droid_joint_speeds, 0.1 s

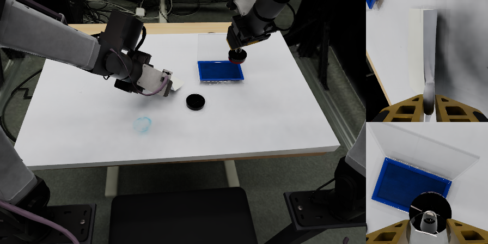R joints 20 107 86 -46 0 -1, 415 -158 123, 37 14 -92, 36 -93 0, 32. L joints -30 97 49 -2 1 89, 362 99 58, 55 -33 -76, -67 38 -64, 8. Camera -157 55 549, 59 -7 -80, -7 -100 4

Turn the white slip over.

[0.00, 0.00, 0.00, 0.00, 0.00, 0.00, 1.00, -0.01, -0.29, -0.98, 1.02, -0.02, 0.00, 1.00]
